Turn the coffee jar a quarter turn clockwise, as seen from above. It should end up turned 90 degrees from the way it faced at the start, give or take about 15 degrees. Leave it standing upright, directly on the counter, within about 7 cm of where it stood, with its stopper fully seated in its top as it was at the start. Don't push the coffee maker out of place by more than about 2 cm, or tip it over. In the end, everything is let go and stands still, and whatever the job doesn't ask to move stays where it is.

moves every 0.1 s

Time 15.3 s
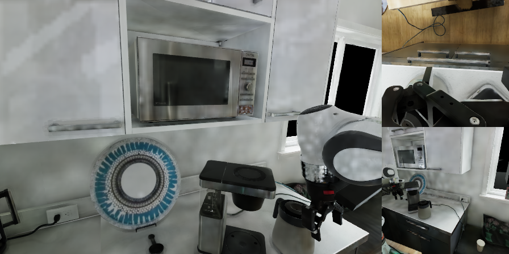C512 R596602365525597498411522460087e656522275

R501501511503500502500
R501502522505501504500
R504503537508501507500
R508504547510502508500
R510504545510501508500
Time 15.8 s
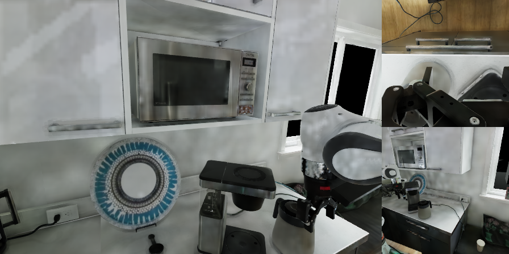C512 R596603374517598505409518463087e656522275

R512504545510500508500
R512504546511500508500
R511504542510500507500
R512504543510500508500
R513504546511499508500
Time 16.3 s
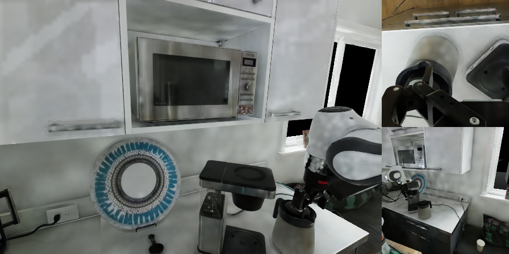C512 R599604390506598517406511467087e656521276

R513504542510499508500
R513504543510499508500
R513504545511500508500
R512504542510500507500
R511504543510500507500
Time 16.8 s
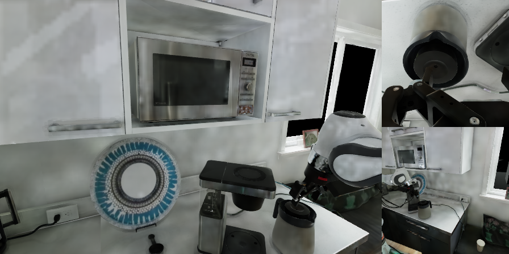C512 R602605405495596529405504470087e655520280

R510504542510499507500
R508504540509499507500
R507503530507499505500
R504503525506499505500
R502501522505499505500
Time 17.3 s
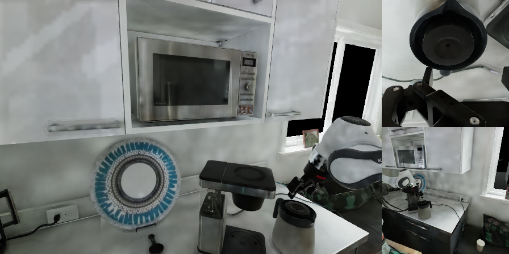C512 R605606418489592538404500471087e654519285

R501501520504499505500
R500501517504499504500
R499501515503499504500
R498500512502499503500
R498500511502499503500
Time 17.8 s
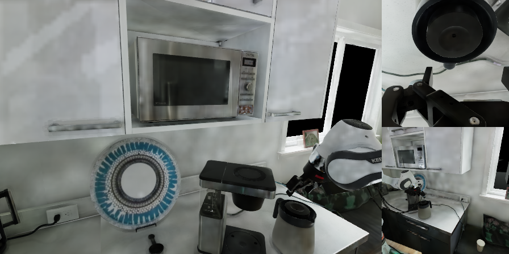C512 R606607422486590542404498471087e654518289

R497499512502499503500
R497499513503499504500
R497498512502499503500
R497498509502498503500
R496498507
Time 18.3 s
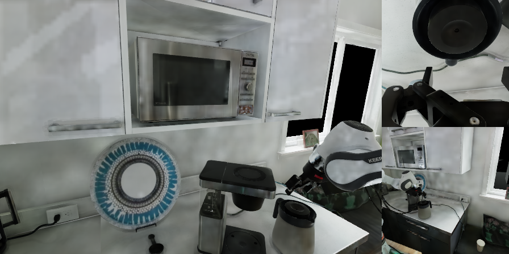C512 R606608425484589544404497472087e653518290

R496497505
R496498504
R496498504
R497498504
R498499503
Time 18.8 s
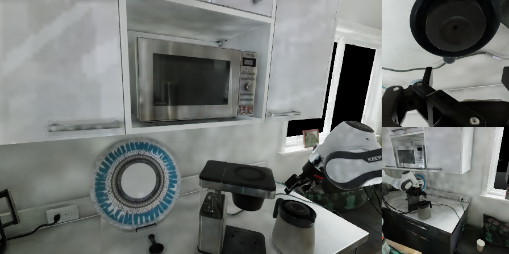C512 R605607426482588544405496470087e654518291

R499499502
hold
hold
hold
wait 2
R501505507499502498483
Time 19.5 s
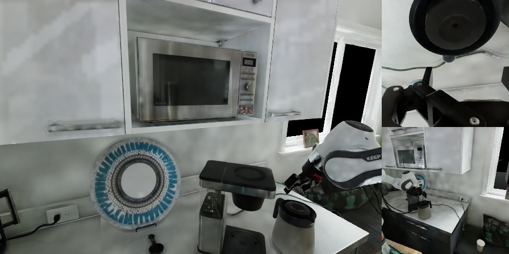C512 R605607426482588544405496470086e653517292

R502511514497503496483
R502519525495504494486
R503526534494506493500
R504522530494506493500
R503527531493506493500
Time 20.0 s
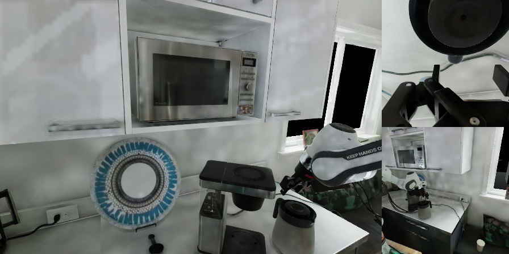C512 R605613434486590541404498473070e648516303

R501530531491505494500
R501524523492505495500
R500527520492504496500
R500527515492504497500
R500527512492503497500
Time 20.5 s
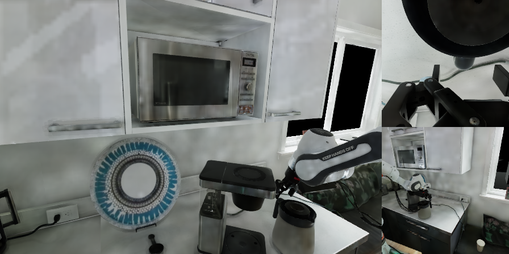C512 R604624443491593534403500475070e642518317

R500520508494503498500
R500517506494503498500
R501514504495502499500
R501512503495502499500
R501511502496502499500
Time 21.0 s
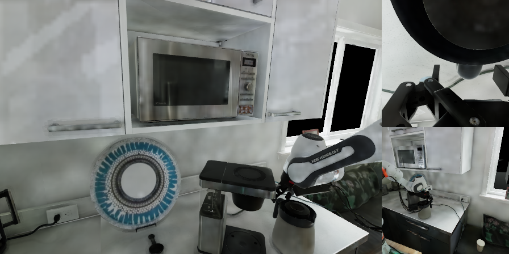C512 R603630446493595531403500476070e638519324

R501509501496501499500
R501508500496501499489
R501508500496501499489
R501508500496501499492
R501507500496501499500
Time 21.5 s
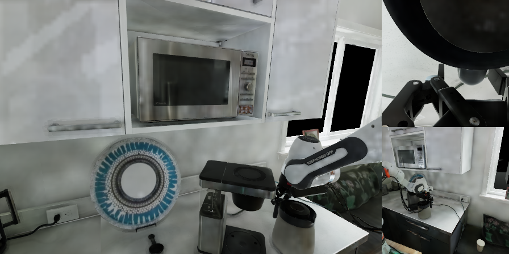C512 R603634447493595529403501476059e637520327

R501504499497501499500
R502502498497501499500
R502500496
R502499496
R502499495
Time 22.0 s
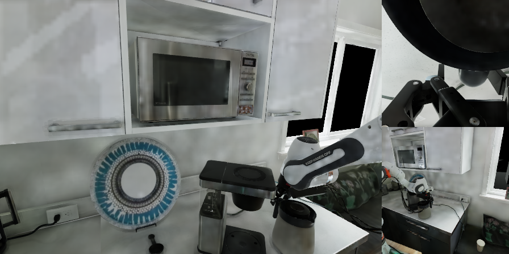C512 R603635448494596529403501476059e636521328

R502499495
R502499496
R502499497
R501499498
R501499498
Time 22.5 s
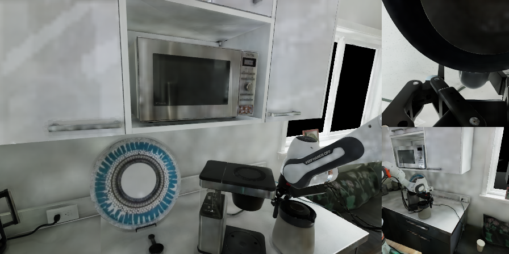C512 R603635447494596526403501477059e636521328

hold
hold
hold
hold
hold
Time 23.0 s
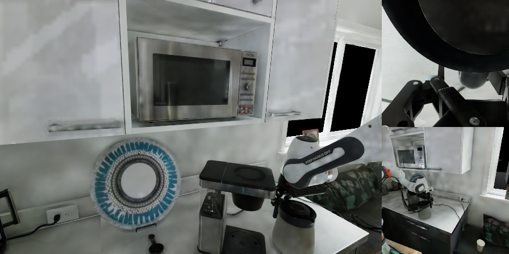C512 R603635447494596526403500477059e636521328

hold
hold
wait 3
R501500499500500500460
R500500499500500500460
R504498500500503500460
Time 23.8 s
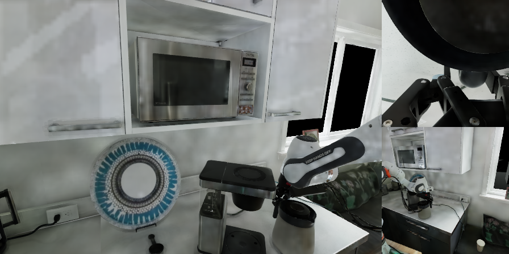C512 R603635447495596527403501478041e636521328

R507497501500507500460
R514497502500514500464
R520498502500520500470
R523498502501523500470
R525498502501525500470
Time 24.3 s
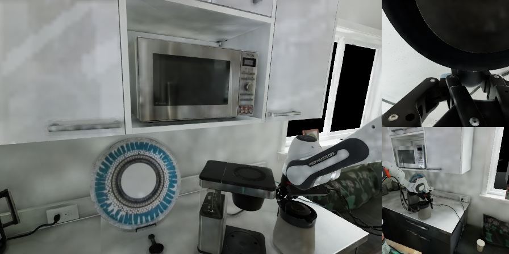C512 R608634447501596527400501498030e637521327

R525498500501526501490
R525498499501526501490
R524498497500526501490
R523498495500526501490
R522498492500526501490
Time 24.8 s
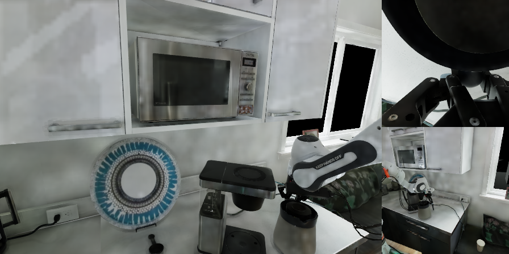C512 R618634446509596525405501531030e639520326

R522498491501526500490
R521498489501527500490
R520498488501527500490
R519498487501526501490
R519498487501526501490
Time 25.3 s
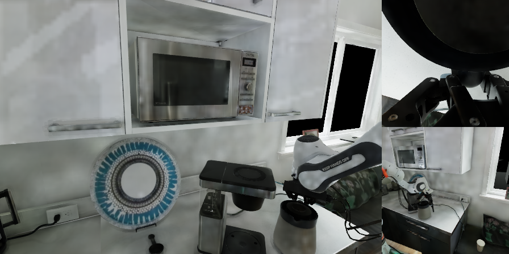C512 R626634442518596521421501562030e640519324

R518498485500526501490
R516498484500526501490
R514498483501526501490
R513497482501526501490
R512497481501526501490
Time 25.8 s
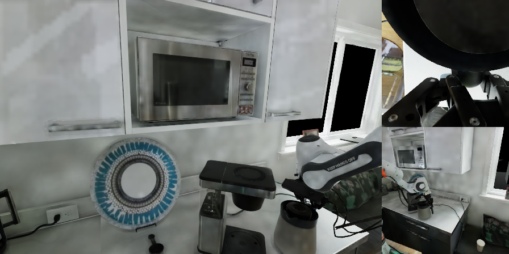C512 R632634435524596513447502585030e641519322

R511497480501526501490
R508497481501523500490
R506497483501521500490
R503498487501516501490
R501499491501512501490
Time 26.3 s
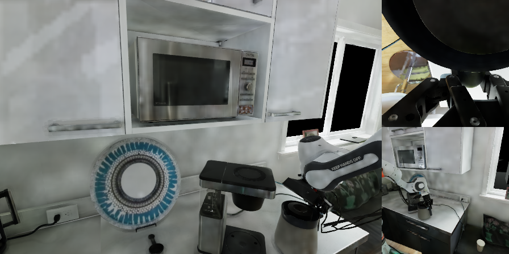C512 R636634429528596506472502596030e642518319

R499499495501507501490
R497500499501504501490
R496500500501502501531
R496499501501501501531
R497495501501501502540
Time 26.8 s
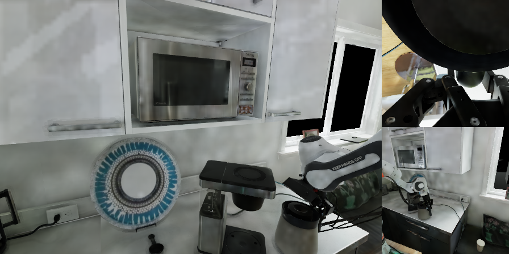C512 R637634427528596506477501597042e643518318

R498490501502500502532
R501476496503499503540
R504464491505499503531
R507456481506498504522
R509453474506497504512
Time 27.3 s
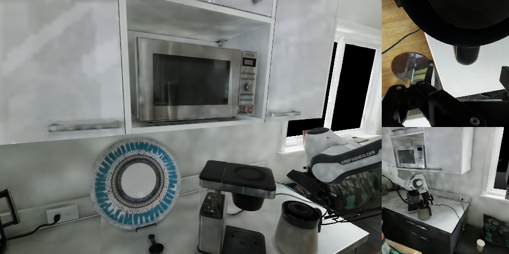C512 R638624426526596511479495598085e646517310

R508459470505497504500
R507466471504496503500
R504480479503496502500
R501491487501496502500
R499500494500496501500
